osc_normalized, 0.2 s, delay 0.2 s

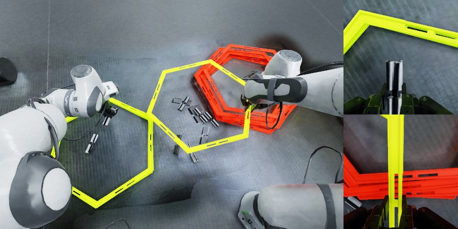R 406 -466 121, -1 2 -100, -58 -82 -1, 24. L 641 193 74, 3 3 -100, -55 -83 -4, 25. Camera 122 43 925, 43 -16 -89, -35 -94 0

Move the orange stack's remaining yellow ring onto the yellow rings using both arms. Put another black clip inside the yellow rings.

[0.021, 0.174, -0.010, -0.004, 0.001, 0.102, 1.00, 0.050, 0.078, -0.079, 0.003, -0.010, 0.010, 0.99]
